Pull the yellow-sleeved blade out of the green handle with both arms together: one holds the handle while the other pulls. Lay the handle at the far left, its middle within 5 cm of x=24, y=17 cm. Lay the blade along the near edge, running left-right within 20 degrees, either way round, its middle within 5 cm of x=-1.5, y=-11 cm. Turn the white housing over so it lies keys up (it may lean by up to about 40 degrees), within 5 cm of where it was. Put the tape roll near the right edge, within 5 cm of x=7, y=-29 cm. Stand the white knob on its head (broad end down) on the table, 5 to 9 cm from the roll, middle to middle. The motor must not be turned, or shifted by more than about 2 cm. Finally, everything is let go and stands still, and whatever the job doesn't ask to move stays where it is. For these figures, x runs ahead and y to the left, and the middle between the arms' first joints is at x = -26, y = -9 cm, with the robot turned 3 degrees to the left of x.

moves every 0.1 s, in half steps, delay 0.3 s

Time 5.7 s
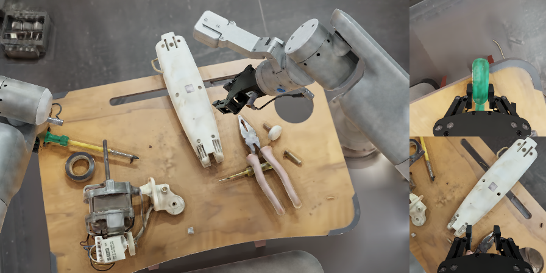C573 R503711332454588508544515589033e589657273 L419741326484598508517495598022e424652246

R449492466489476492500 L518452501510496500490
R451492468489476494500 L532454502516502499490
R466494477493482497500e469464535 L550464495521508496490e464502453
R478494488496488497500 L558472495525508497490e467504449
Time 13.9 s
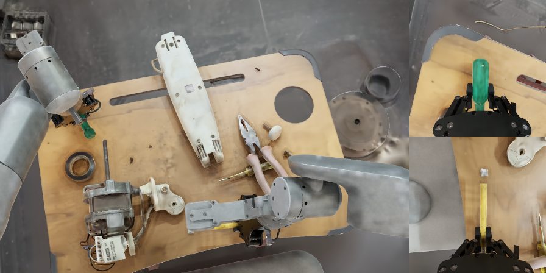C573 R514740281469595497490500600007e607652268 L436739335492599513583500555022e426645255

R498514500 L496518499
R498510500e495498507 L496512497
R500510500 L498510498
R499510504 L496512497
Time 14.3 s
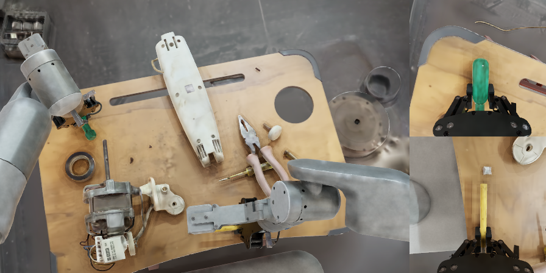C573 R514743281469595497490500600007e607653268 L436742335492599513583500555022e428646256

R500506502502500500514 L496510497498500500514
R498502500500500500513 L496506497498500500513
R498500498500500500510 L496502499500500500511
hold
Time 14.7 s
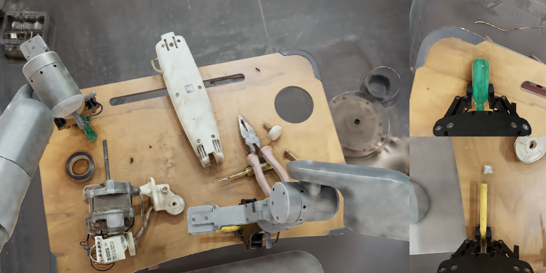C573 R514745281469595497490500600008e606653268 L436744335492599512583500555022e429646256

L496500499
L496502499
L496502497
hold
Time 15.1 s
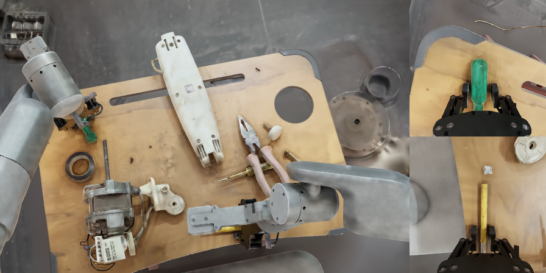C573 R514745280469595497490500600018e606653268 L436744335493599513584499555034e429646256

hold
hold
hold
R500490502 L500490500
R500480502 L500478500
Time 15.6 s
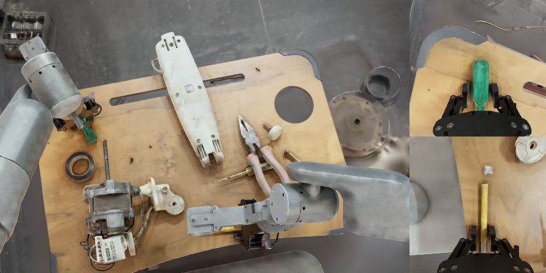C573 R514745280469595497490500600018e606653268 L436744335492599512584500555034e429646256

R501458504 L502460502502500500505
R503442505 L504446503502500500505
R504440511497502504512 L518448499504502501515
R505444515493504505512 L533456498508504501512
R511458529486512510520 L555472490508506500519
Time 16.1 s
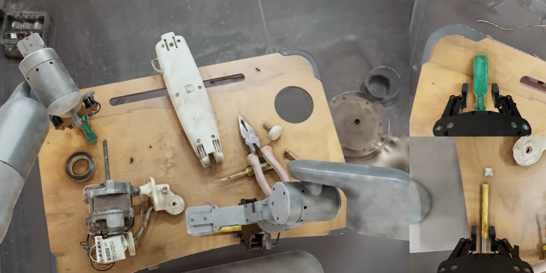C573 R514737280469595497490500600018e608651269 L436737334492599512584500555038e426645254

R511468537481516517514 L564482486508508501513
R519480542478520518520 L570486483510508502516
R521486541476520518514 L568486482510508502510
R521486543474520518520 L569492480510508502506
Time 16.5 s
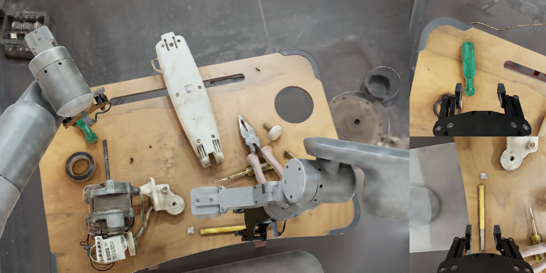C573 R514728284461591489496510599040e612647270 L445730333491598518585499552059e422646251

R520486544474522518514 L570494483510508502500
R520486544476522518512 L575498479510508502500
R521486541474520520506 L575498481510508502500e511506504
R519486540474520520500 L575502479508510501500e515504507
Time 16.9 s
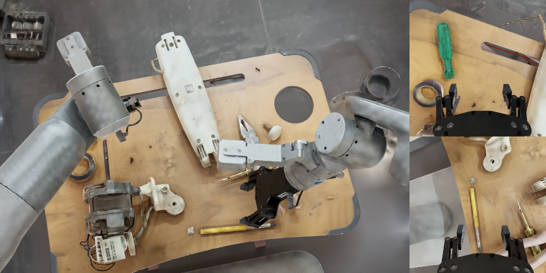C573 R516724291446582479507529595064e617645268 L459728330490596526588497548069e423649249

R518488544474522518500 L572500485510510502500
R519486542474522520500 L574500485510508502500
R517484542476520520500 L577506480508508501500
R515486537476518518500 L575506481510508502500
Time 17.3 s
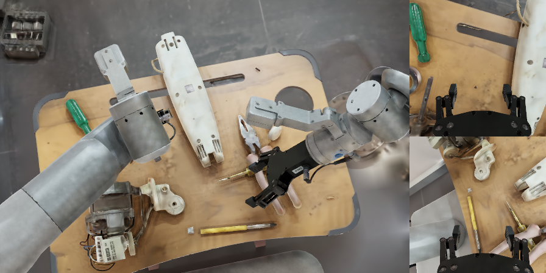C573 R520720299432568473515549586069e618645267 L473728327489593534590495542069e427651249

R512488535479518516500 L564504484508508501500
R509492526484514511500 L547504486504506499500e516500511
R508494520488510510500 L538502491504504499500e514498513
R505492517488508510500 L531498496506504501500
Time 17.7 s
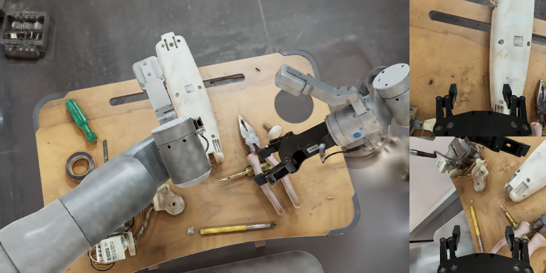C573 R522717306420553473518565574069e617646267 L486729324489591540593494537069e432654250

R505494517490508508500 L531498496504504501500
R503494515493506507500 L525502495502504500500
R504494513495506505500 L521502496
R502494511497504504500 L513502496502500500500
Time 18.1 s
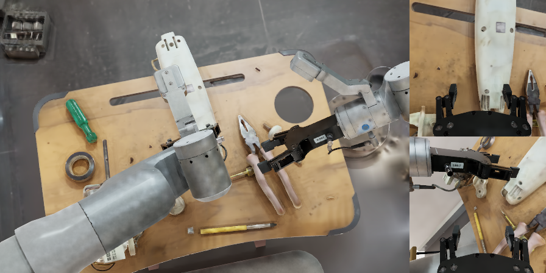C573 R523716309415545473517573567069e615647267 L493729322490590543593493535069e435655251

R502496509495504503500 L513502498e504492513
R502496509495504505500 L515502497502502500500e505490515
R504494511495504505500 L514496503
R502496511495504503500e500492510 L512498500504502501500
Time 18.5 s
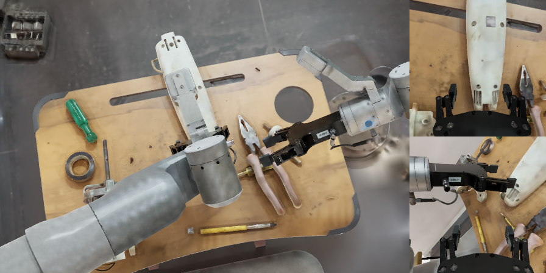C573 R524715311413542474517575563069e614648268 L496730321491589544594493534069e436655252

R501496506e502492509 L506498501
R506500503
R504500503
hold
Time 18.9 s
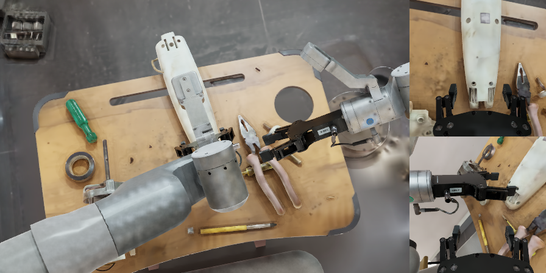C573 R524714312411538475517578560069e614648268 L498729321491588546594493533069e437654253

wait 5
L501508504
L502516509
L500530512
L499538518
L497542518
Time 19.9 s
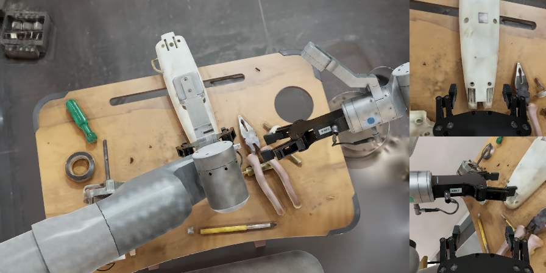C573 R524714312411539475517578561069e614647269 L498731322491588546594492533069e438654253

L494540519
L495532513
L495522507
Re503492507 L498510502498498502460
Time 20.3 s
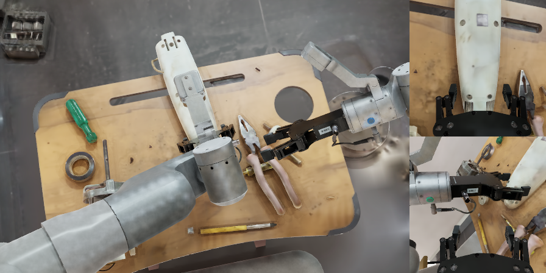C573 R524714312411539475517578561069e614647269 L498738326491588547594492533069e441655254

Re503492507 L498504500498498502460
L502502500500500500460
L500502500500500500460
L498502500500500500460
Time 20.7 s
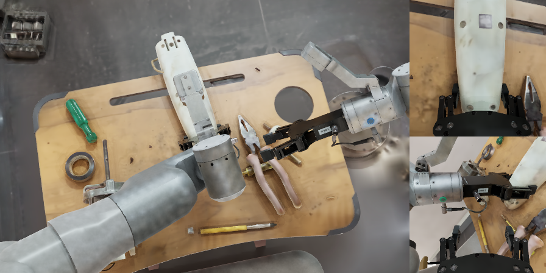C573 R524714312411539475517578561069e614647269 L498741327490588546594493533061e443656254

R496498499497502504500 L498492500
R494498499493506505500 L498482500
R485496495486510512500 L500464502500500498490
R478496496479514516500 L499450506503500494490e472482509
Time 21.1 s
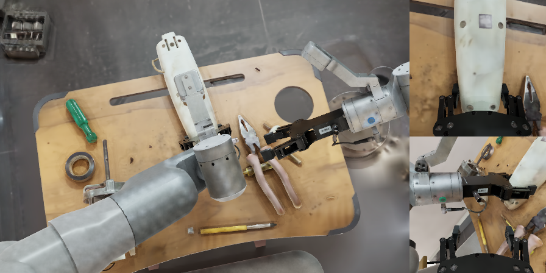C573 R524714313411538476517578560069e614647269 L498741326490588546594493533061e443655254

R476496496476518520500 L497450506507500485490
R474496495474520520500 L493456505510502478490
R475498491474518520500 L490468500511500472490
R475496493474518521500 L488474498510500467490
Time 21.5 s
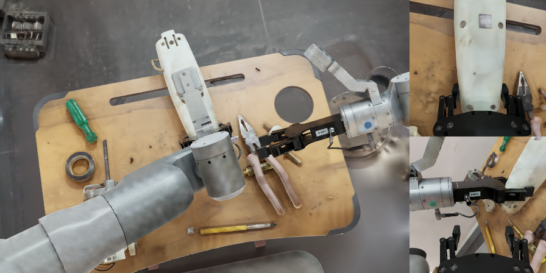C573 R521712312405525481513587548069e612650267 L498733326495588547594487533061e437654253

R474494495474520521500 L489476494511500465490
R475496493474520520500 L487474495512500468490
R475498493472518519500 L487476493510500467490
R475498493472518519500 L487476495511500465490
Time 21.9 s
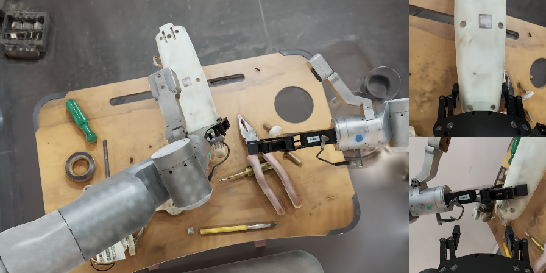C573 R516711312401508491505595529069e608655263 L498727326516583554588463530061e425652246

R474496495474518520500 L486476497513500466490
R477496494474518521500 L487478495510500467490
R476496496476518520500 L489476494510500467490
R477496494476518518500 L489474494511500465490e479502449
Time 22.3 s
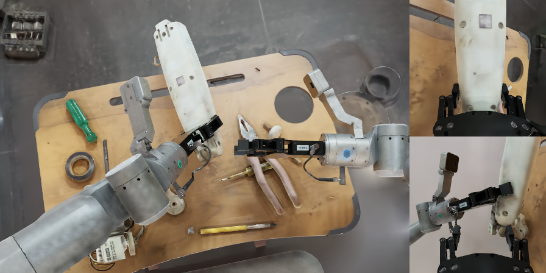C573 R511710311400494504494599510069e605661257 L497722325537571560576440525061e416651236

R483498495481514513500 L489476494511500465490e485504452
R489498494488508510500 L487482493510498467490
R496496499495504505500 L487482493510500467490
R498498502 L487480495510500467490
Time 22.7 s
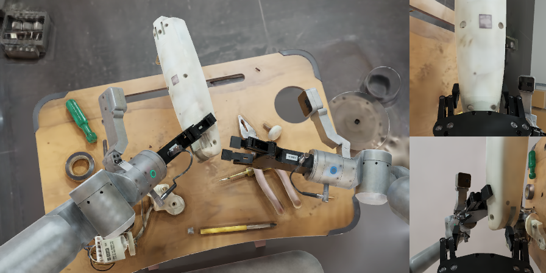C573 R507709310403483518482598496069e601664252 L496717324554554564558420518061e411651228

L484480497510500469490
L489482496509500473490
L490488498506500481490
L494488499505500483490
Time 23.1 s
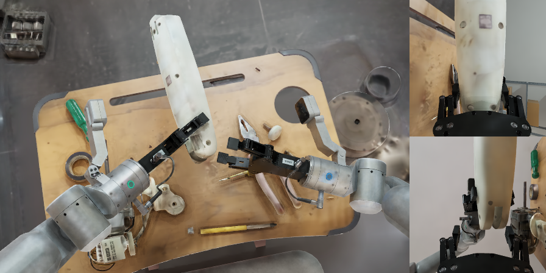C573 R506709310404482520480598494069e601665250 L495712322566534567536408511061e410651222

L494484501508500479490
L496484499508500479490
L496488501505500485490
L498488502505500487490
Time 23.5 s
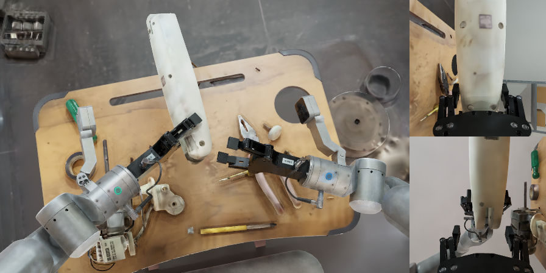C573 R506709310404482520480598494069e600665250 L493709321570521568522403507061e410652220

L498492502503500493490
hold
L502494502
L502494502
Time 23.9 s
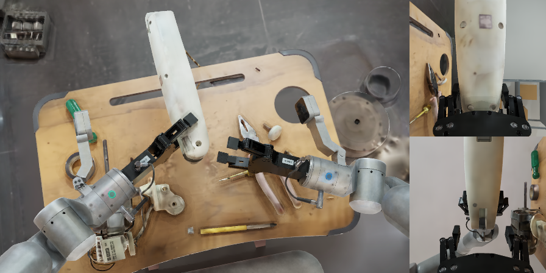C573 R506709310404482520480598494069e600665250 L493708321572513569514401504061e411654220

L502494502
L502494502
L502496502
hold
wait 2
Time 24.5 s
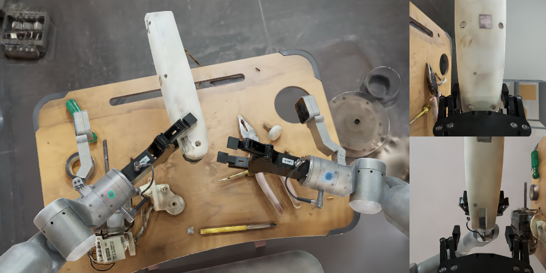C573 R506709310404482520480598494069e600665250 L493708321572512569513401504061e411654220

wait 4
R494500499
R486498499
R473494501
R465490504
R460488505500500502496
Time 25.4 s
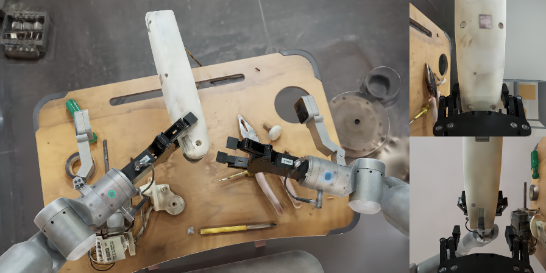C573 R505709310404482520481598494069e600666250 L493708321572512569513401504061e411654220

R464490506
R473492505
R479494504
R483496503
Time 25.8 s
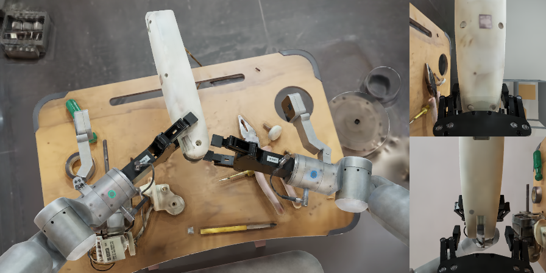C573 R498708311404482520480598494066e597667251 L493708321572512569513401504061e411654220

R485496503
R487496504
R489496504
R489496502
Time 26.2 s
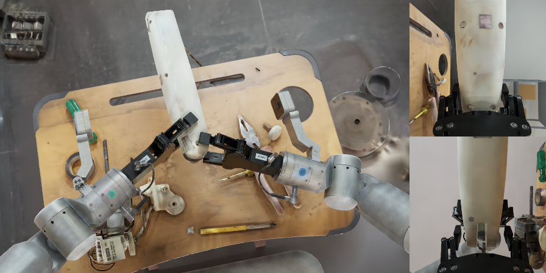C573 R494707312404482520480598494066e594667251 L493708321572512569513401504061e411654220

R487498502
R492498500500500500460
R496498501500500500460
R500498500500500500460
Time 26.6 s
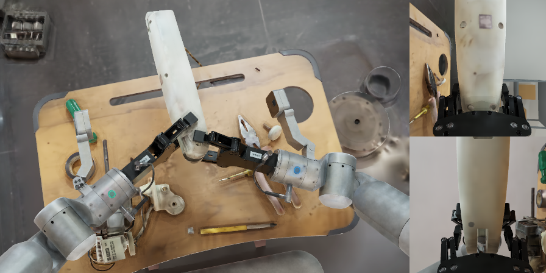C573 R492706312404482520480598494066e593667252 L493708321572512569513401504061e411654220

R500500500500500500460
R500500500500500500460
R500500498500500500460
hold
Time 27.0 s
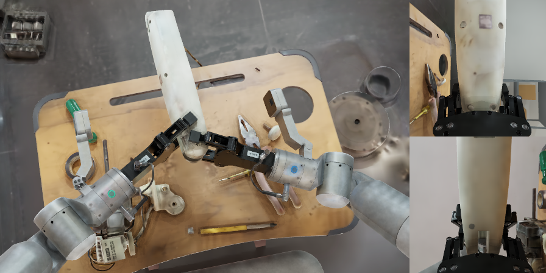C573 R491706312404482520480598494053e593668252 L493708321572512569513401504061e411654220

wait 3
L500500500500500500514
L500500500500500500510
L500500500500500500508
hold
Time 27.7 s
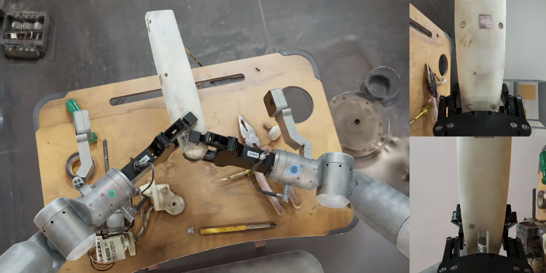C573 R491706312404482521480598494053e593668252 L493708321572512569513401504061e411654220

hold
hold
hold
L491500492
